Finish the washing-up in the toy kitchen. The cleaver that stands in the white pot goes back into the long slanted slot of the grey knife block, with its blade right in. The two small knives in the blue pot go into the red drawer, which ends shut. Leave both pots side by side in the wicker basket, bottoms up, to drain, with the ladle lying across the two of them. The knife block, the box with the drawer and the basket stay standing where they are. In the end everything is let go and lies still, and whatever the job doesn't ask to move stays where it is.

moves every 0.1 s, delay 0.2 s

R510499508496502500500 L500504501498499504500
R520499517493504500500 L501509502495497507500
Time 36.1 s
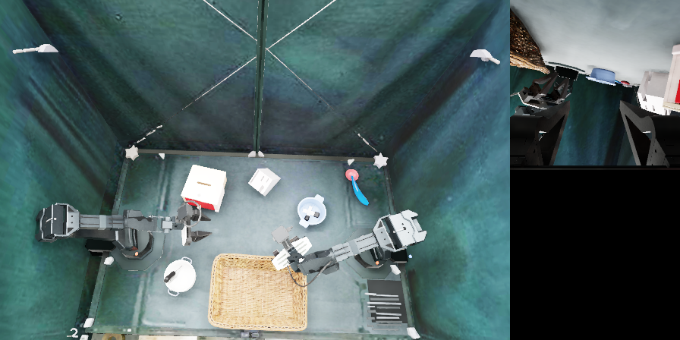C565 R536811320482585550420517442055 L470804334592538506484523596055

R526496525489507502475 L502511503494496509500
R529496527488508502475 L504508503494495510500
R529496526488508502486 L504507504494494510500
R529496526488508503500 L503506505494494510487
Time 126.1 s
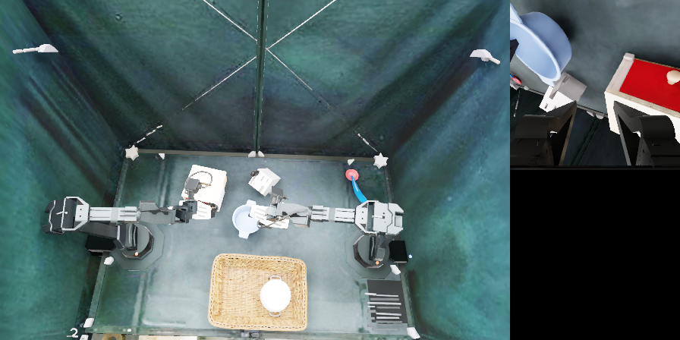C565 R515812340468594509407467516004 L472800353562569537422553533053

R498474489507492524497 L519484494496507480500
R498475488507492523497 L519483494496508479500
R498476488507492523497 L520483494495509480500
R499475487507492524497 L520482494495508480500
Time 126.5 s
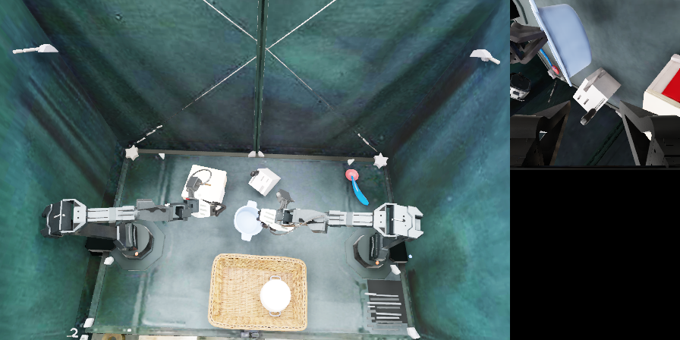C565 R516806338445582513418443506004 L480793351581552527441572535054

R499475487507492524497 L521483493495509481500
R499476487506492524497 L521483492494510481500
R499475486505492523497 L522484492495511482500
R500476486505492523497 L524483492495511482500
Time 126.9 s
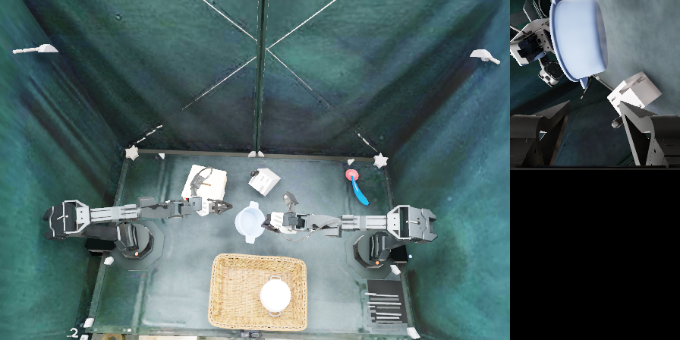C565 R516801336426566514433426497004 L488786349592534517462585535054

R501476486505492523497 L525482492494511481500
R501475486505492524497 L526479494493511480500
R501475486505492523497 L525479496493511480500
R501475487505493522497 L522481496493510482500
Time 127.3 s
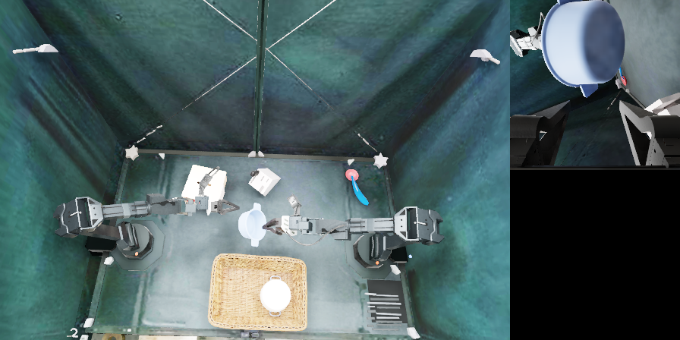C565 R516794332409541509458410486004 L498780344599512500488594532054

R501481491503495516497 L516485498496507487500
R500485493502496512497 L513488499496506488500
R500488494502497510497 L512489500496506489500
R500490496502497509497 L511490499496505489500
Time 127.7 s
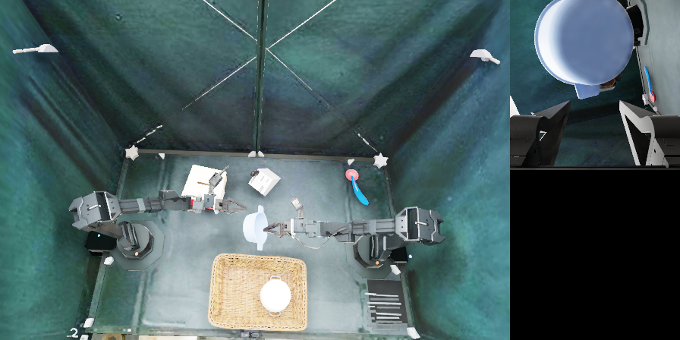C565 R516789328403524505476405481004 L504776342599497489505596526054

R500493497502498507497 L509490500496504491500
R500495498501499505497 L506491500498503493500
R499496499501499503497 L505492501498502494500
R499497499 L505492501498503493500
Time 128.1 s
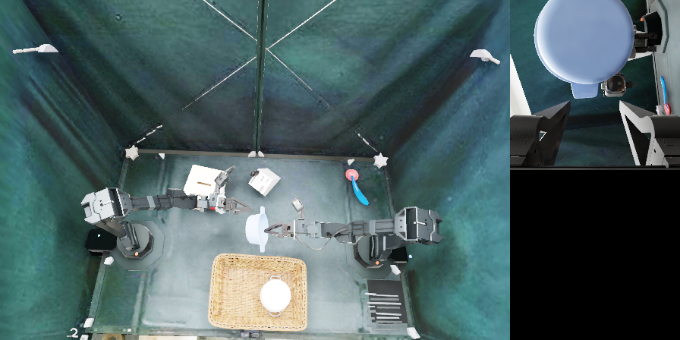C565 R517786327401514502485403479004 L509774341598486483517597520054

R499498501 L506491501498503492500
R499498500 L506493501497503493500
R499497501 L504492501498502494500
R499498500 L502494501499501496500
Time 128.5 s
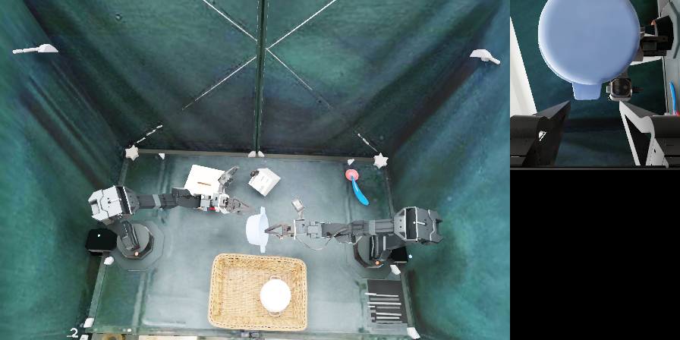C565 R517786327401514502486403478004 L511773341596481480523596517054

L500493501500500497500
L500494502
L500493502
L499494501
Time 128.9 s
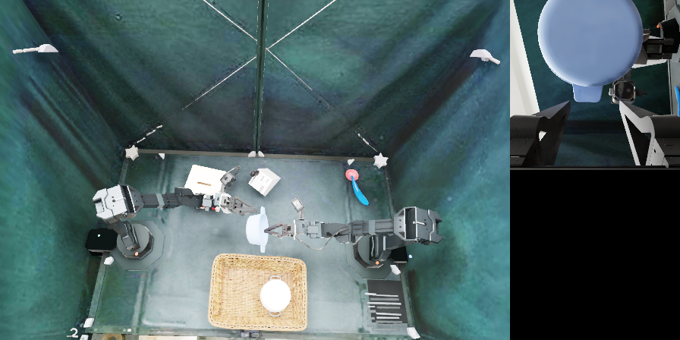C565 R516786327401513502487403478004 L512773340595478478525596515054

R500498501 L499494502
L499495502
L499497501
L499498500
L499498499
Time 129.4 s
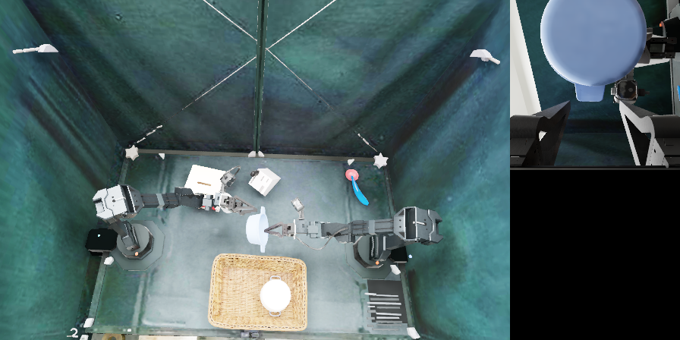C565 R516786327401513502487403478004 L512772341595477478526595515054

L499498500
hold
hold
hold
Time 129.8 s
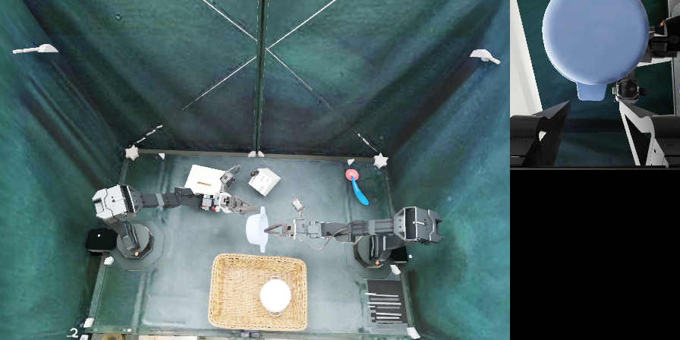C565 R516786327401513502487403478004 L512772341595477479527595515054

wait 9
L498503499502500495500
L496506499503500491500
L504506497502500493500
L512506497
L516502495
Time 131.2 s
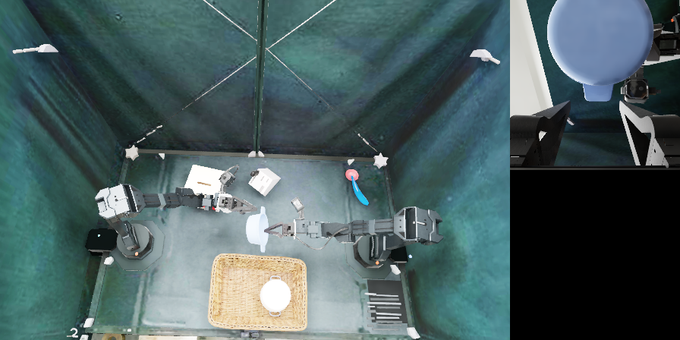C565 R516786327401513502487403478004 L511770341592469478535592519054

L512501493
L511503493
L511503495
L512502494
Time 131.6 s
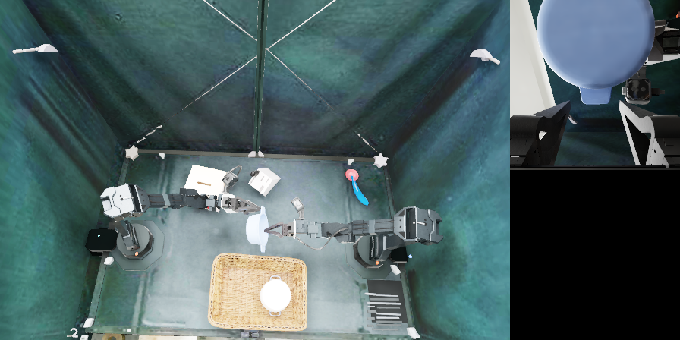C565 R517786327401513502487403478004 L515770341592468478536591519054

L510503494
L509502494
L510503495
L511503495
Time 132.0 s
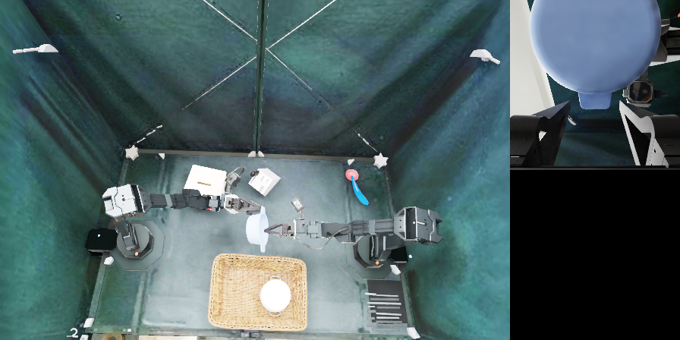C565 R517786327401513502487403478004 L517769340592468478536591519054

L509503495
L505505495
L504505496
L503505496
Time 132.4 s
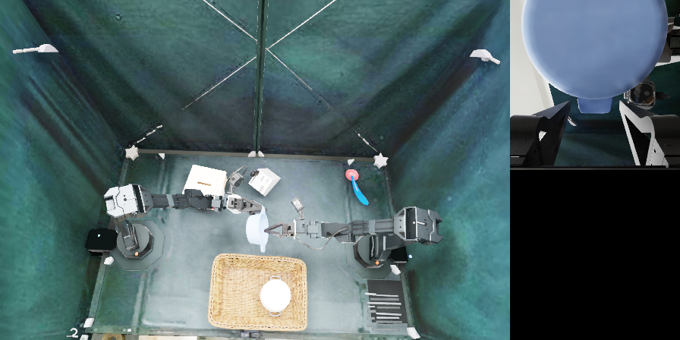C565 R517786327401513502487403478004 L519768340592468478536591519054

L503505495
L503504496499501500460
L502503497499501500460
L501501498500501500460
L501504498500501501465
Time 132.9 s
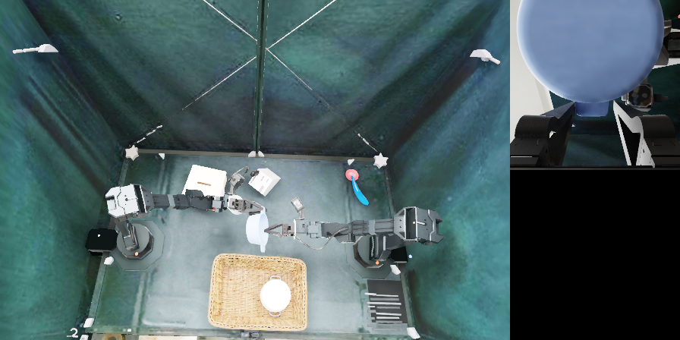C565 R517786327401513502487403478004 L520769339592468478536591519038

L501503498500501501465
L501503498500501501465
L501503498
L501502498
L500502498
L500503498
L500503498
L500502498
L500502498
L500503498
L500502498
L500502498
L500502498
L500502498
hold
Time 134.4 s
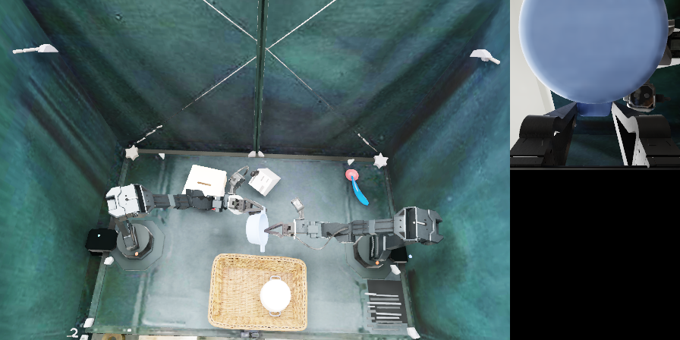C565 R516786327401514501486403478004 L520768339592468478536591518036

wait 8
R500500499500500500525
R500500500500500500525
R500500500499500500517
R500503500 L498494506499498498490
R500503500 L498494509499498498490
R501502500 L498494509500498498490
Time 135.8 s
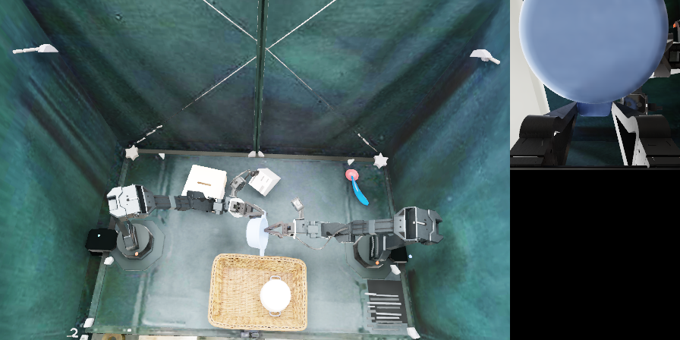C565 R516785327401512502488403478027 L521771336592470475534592518036

R501502500 L498495507
R500503500 L498495505
L499495502
R514501500 L500496500
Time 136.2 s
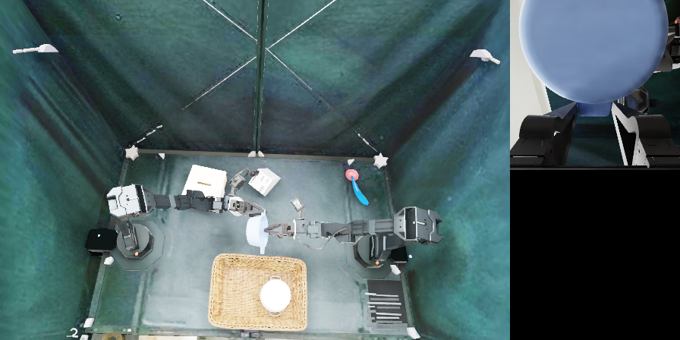C565 R516785327401513501487403479027 L520770338592470477535592518036

R527499500 L500496500
R532504511504504496500 L490503498499498502490
R531509524508508492500 L480510496499497506490
R520511520507506493500 L483510496500498506490
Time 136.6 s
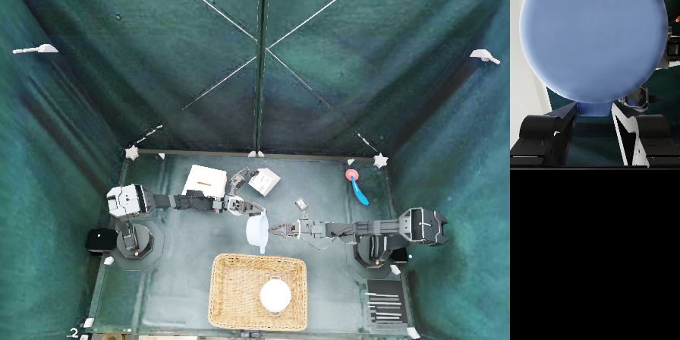C565 R523784328401513503487403478028 L519770338593469478535592518036

R513515525507507491500 L491512490500497510490
R508519531509508489500 L495516485500496515490
R507517528508508490500 L497515483499497514490
R507514530508508490500 L497515480499497515490
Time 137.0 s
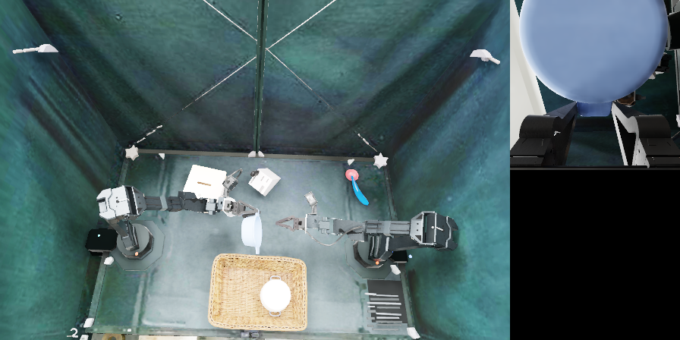C565 R528787337403522514475408471028 L514773337596480483523595519036

R507514533509508488500 L496519479499497518490
R507513531508508489500 L496516482499497515490
R509513531508507489520 L497517479499498516490
R512515533507508487520 L496519479498498518490
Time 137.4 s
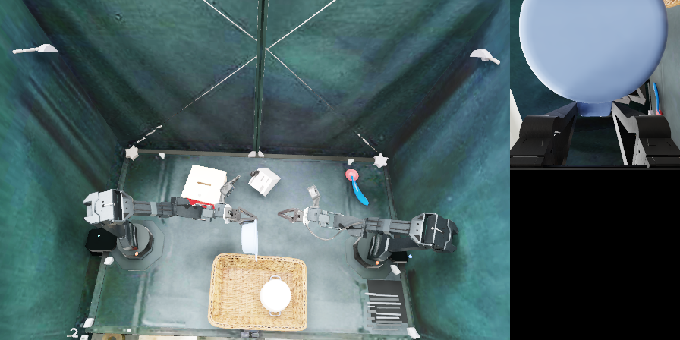C565 R532791348409532526461415465028 L513778332599496488506598518036

R511513530506507488512 L496517481499499516490
R514513530506507488500 L496518480498499516490
R516514532506507486500 L496518481498498517490
R515514529505506487500 L498514482498499515490
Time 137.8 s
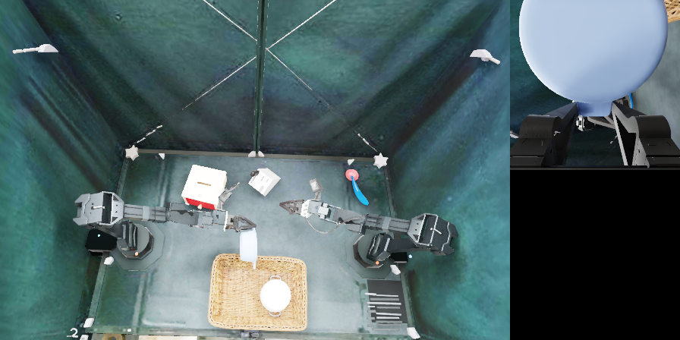C565 R536795358416541536446425462048 L511783327598515491487598516036

R518514528504506487500 L499511480499500515490
R521514530504506485500 L499511481498500516490
R520513527504505487500 L499510483498499514490
R522513526504505486500 L499511481499500514490
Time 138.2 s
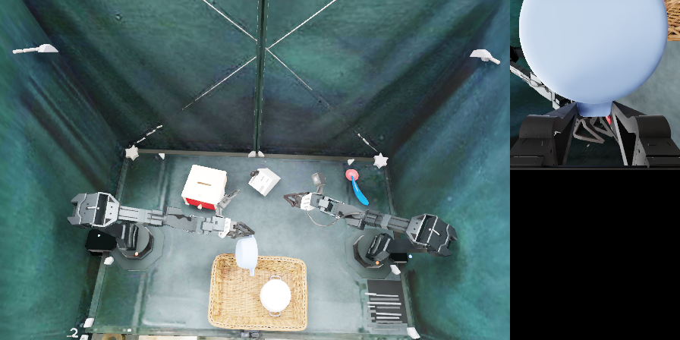C565 R543799368427552545432437462048 L508789322594534493467594512036

R525514526503504484500 L499510481499500516490
R524512524502504485500 L499509482499501514490
R526512523501504485500 L499510482499501515490
R530513523500504484500 L499511482498500516490
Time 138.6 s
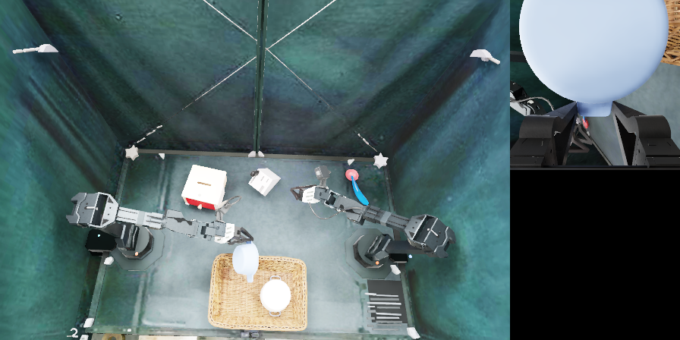C565 R551803377440561551420452465048 L506793317587550494451587509036

R528512520499504486500 L499513482498500516490
R530512519498504486500 L499513482498500516490
R533511518497503485500 L499514482498500517490
R532511516497503486500 L499513483499501516490
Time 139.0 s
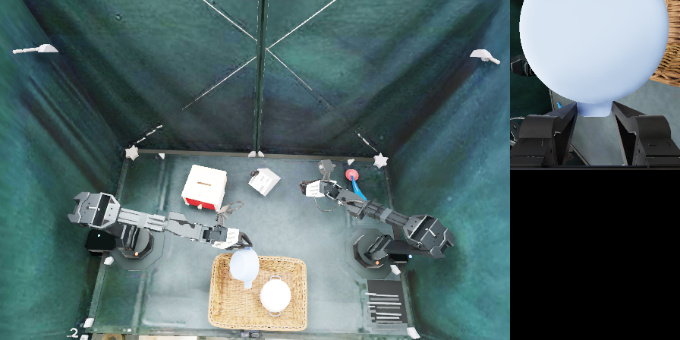C565 R561807384455571554411468467048 L505796312576564493436577506036

R534511514495503486500 L499513483499501516490
R536511512494502485500 L499513483498501517490
R534510510494502487500 L499512484498501516490
R535509508493501487500 L498512484499501516490
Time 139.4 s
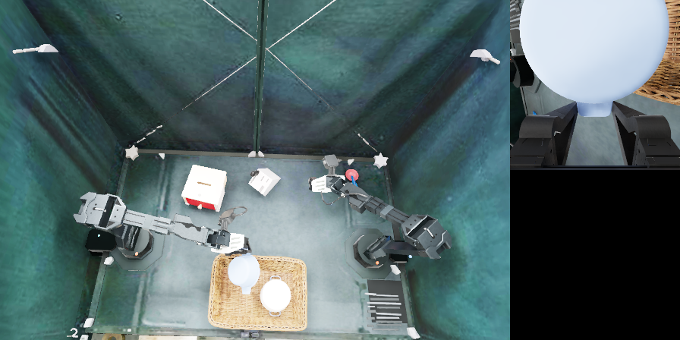C565 R574811389470580551406484470048 L503800308563577492423563503036

R538509506492500487500 L498512483499501517490
R535508504492501488500 L498511484499501515490
R537506501490501489500 L498512484499501516490
R538506498488499488500 L498512484499501517490
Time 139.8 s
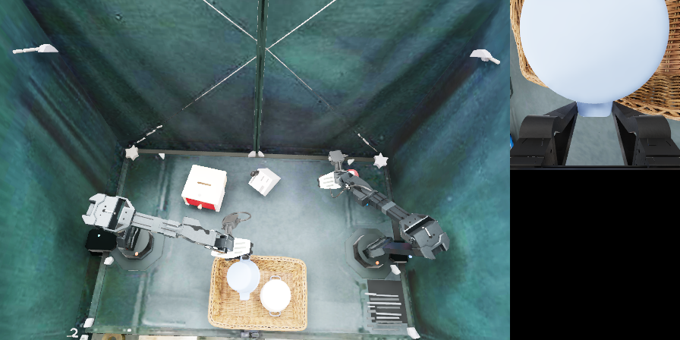C565 R585813392482587546404495471048 L501803304549586490413550502036

R536505498489500490500 L498510485499501516490
R536504494488499491500 L497511485498501516490
R537503491486498492500 L496511484498501517490
R533503491487499493500 L497510485499501516490
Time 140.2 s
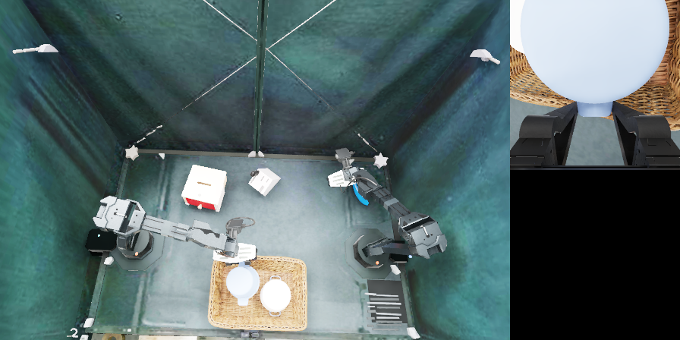C565 R598815391494594534405505470048 L499807300532594488406533501036

R533501488486499495500 L497513484499502516490
R533500484484497496500 L496516483498503518490
R529498486486498497500 L496515486499502515490
R522498487487499499500 L497521490499502510490
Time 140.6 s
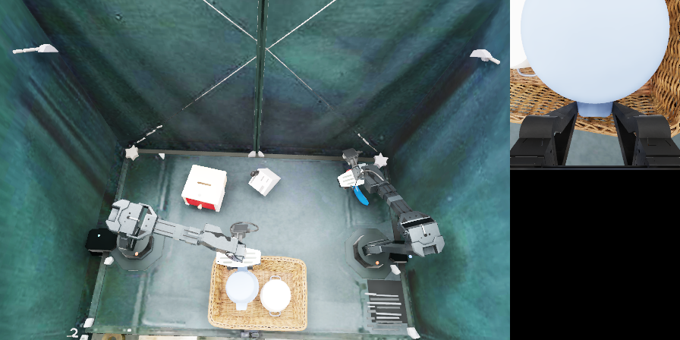C565 R612816387502599516407508464048 L497811295512598485401512501036

R517498488489498500500 L498528492500502506490
R514498489491498500500 L499530494500501505490
R509499493494499501500 L497522495501501504490
R503500497497500501500 L496520497501501503490
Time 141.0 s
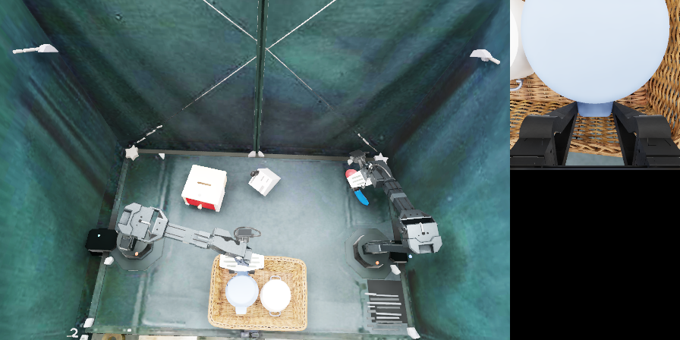C565 R618815383504600504408505461048 L497817293504599484400504501036

L495520497501502503490
L495521497501502503490
L495518498
L495515497
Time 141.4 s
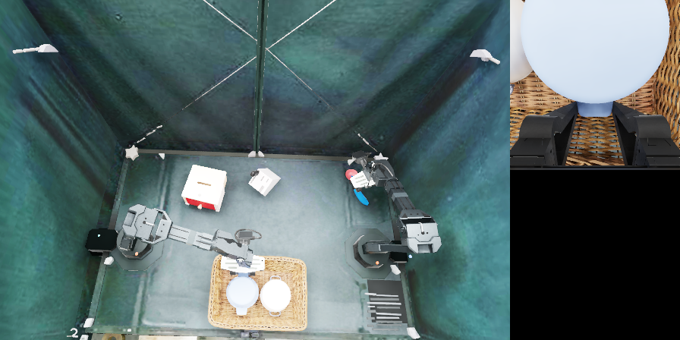C565 R620815382504600501408504460048 L497823293503599484400503502036

L495514498
L495514497
L495514498
L495513498
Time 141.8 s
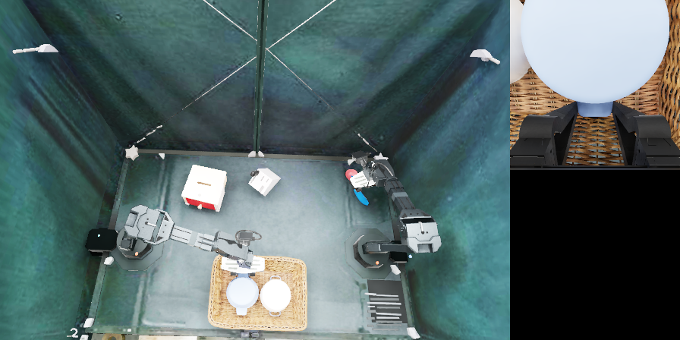C565 R620815381503600500408503460048 L497825293503599484400503502036

L495511498
L495509497
L495507498
L495507498
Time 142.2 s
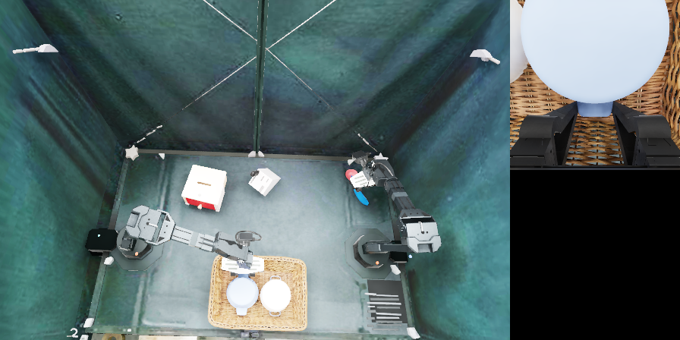C565 R620815381503600500408503460048 L497828293503599484400503502036

L495505497
L495505497
L496504497
L497504499
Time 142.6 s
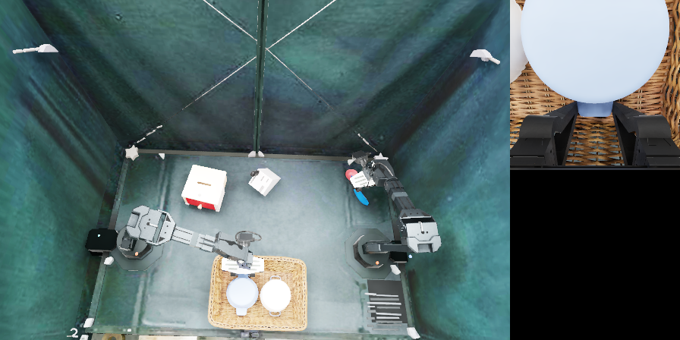C565 R620815381503600500408503460048 L497828293502599484400503502036

L498502500
hold
hold
hold
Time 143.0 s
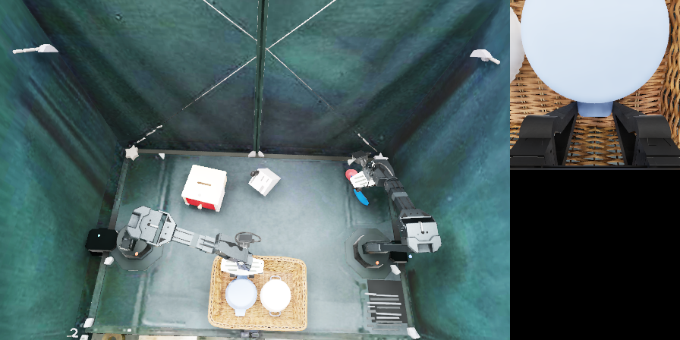C565 R620815381503600500408503460048 L496829292500599485400501503036

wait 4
R500510500 L500500500500499500514
R500519500 L500500500500499500512
R500525498 L501499499500500499510
R500527496
R500523496
R500520496
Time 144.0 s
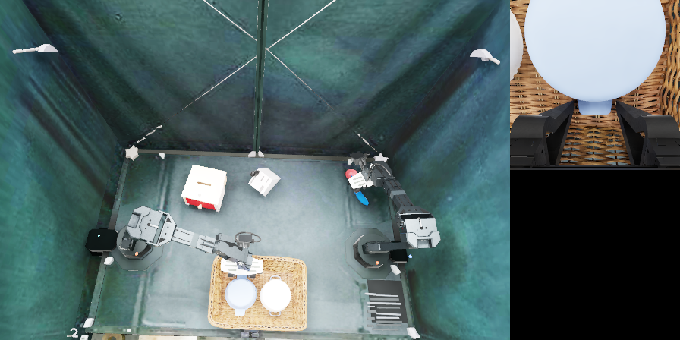C565 R620822383503600501408503460048 L496829292500599485400501503046

R500517495 L500487502
R500516495 L501473504
R501511495 L501460506
R501506495 L503451506
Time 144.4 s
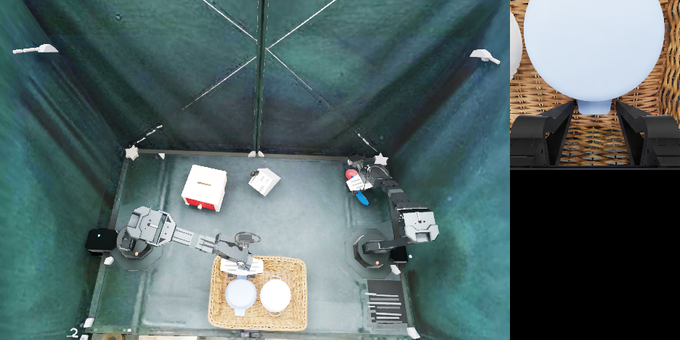C565 R620827383503600501408503460048 L495828292499599485400499503046

R501504495 L504461506
R500504494 L493467510
R501503495 L482468512
R500503494 L477470513
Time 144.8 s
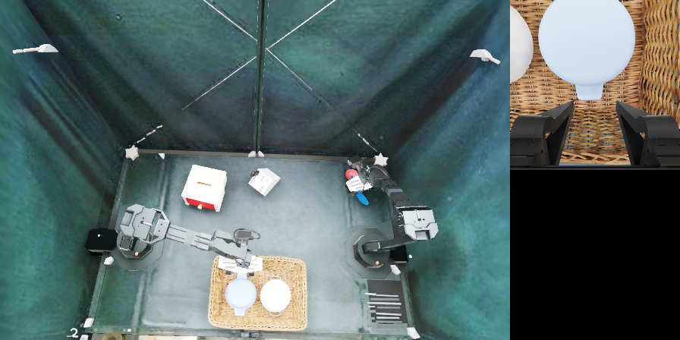C565 R620828383503600501408503460048 L494816293499599485400500504046

R501502495499500500460 L471475513
R500501498499500500460 L466480514
R500500500500500500466 L463482513
R500500500500500500474 L475488511
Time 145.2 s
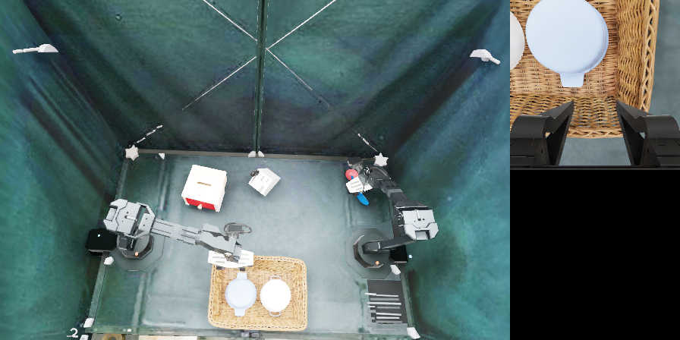C565 R620829382503600500408503460031 L485808296501599485400501504046

R500500500500500500474 L474489511
R500500500500500500474 L470487512
L465484513
L475490511
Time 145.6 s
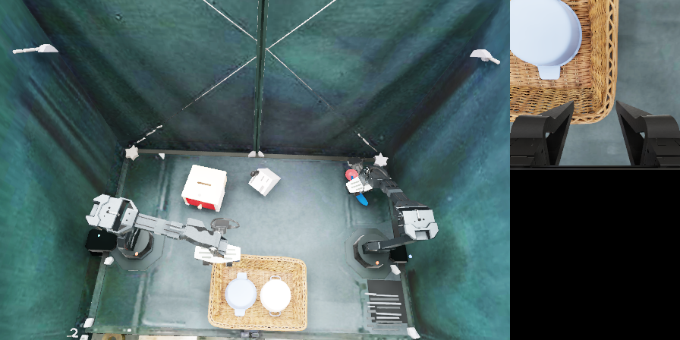C565 R620829381503600500408503460027 L473803299501599485400502503046

L475491511
L472490511
L478492510
R500490500 L490496506
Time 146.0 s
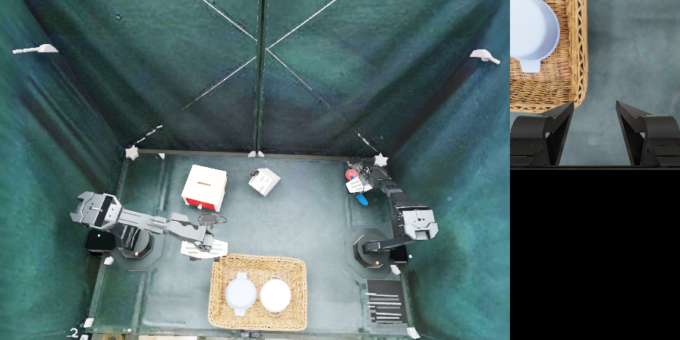C565 R620829381503600500408503460027 L464799301502599484400502503046

R500482500 L497502504
R499476503 L500502504
R499482505 L501502504
R499484505 L501501503
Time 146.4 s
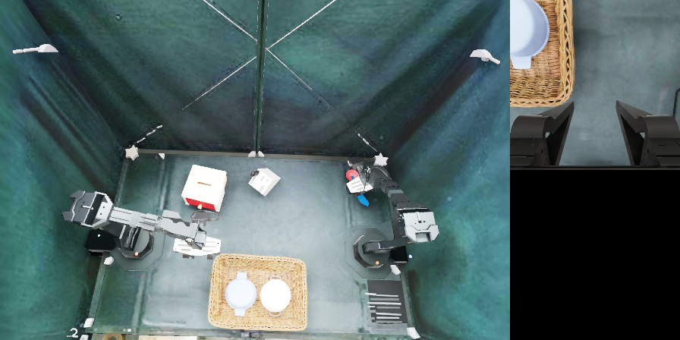C565 R620825380503600498408502460027 L460797303502599484400503503046

R499485505 L501502503
R499485504 L501501502
R499486505 L501502502
R499487505
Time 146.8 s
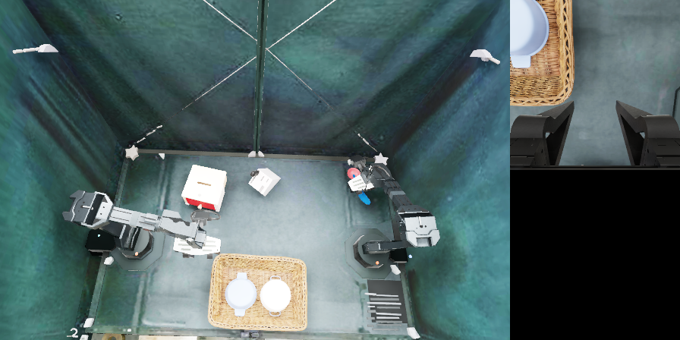C565 R620822380503600498408502460027 L460797303502599485400502503046

R499488505
R499487504
R499488505
R499490505
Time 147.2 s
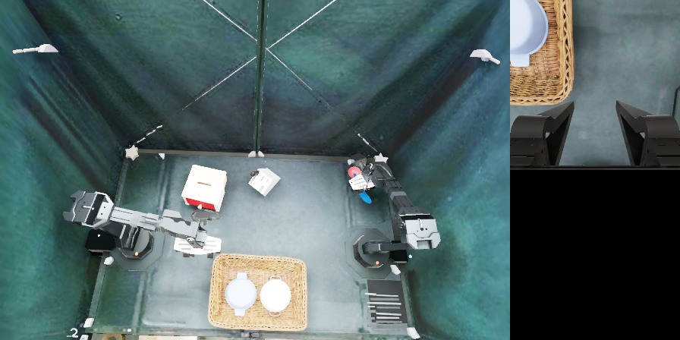C565 R620819380503600498408502460027 L460798304501599485400502503046

R499494505
R499494505
R499495504
R499495505
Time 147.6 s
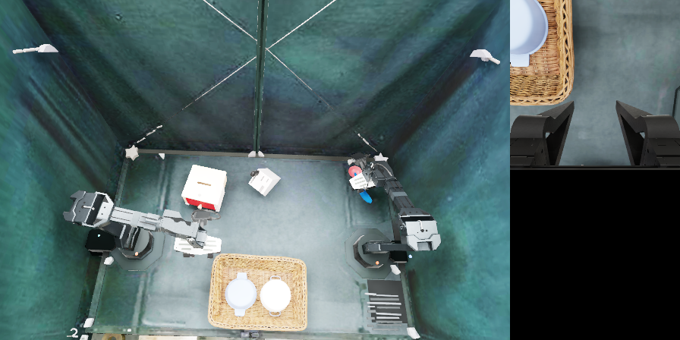C565 R620818380503600498408502460027 L460798304501599485400501503046

R499497503
R499498502
hold
hold
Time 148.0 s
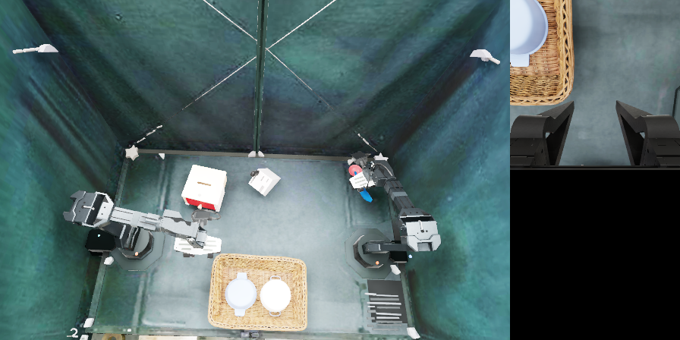C565 R620817381503600500408503460027 L460798304501599485400501503046

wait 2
R489497491499497500490
R477494481499493499490
R479497482499493499490
R477499477498492499490
R476499474498493499490
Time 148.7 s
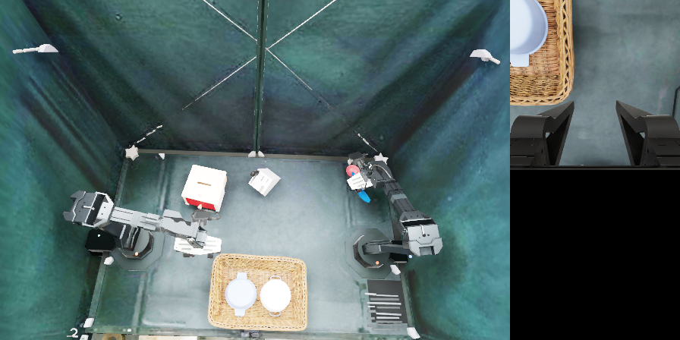C565 R615814379503600501410503457027 L460798304501599485400501503046

R469498470497490499490
R479500477497493499490
R480500476497493499490
R478499473498493498490
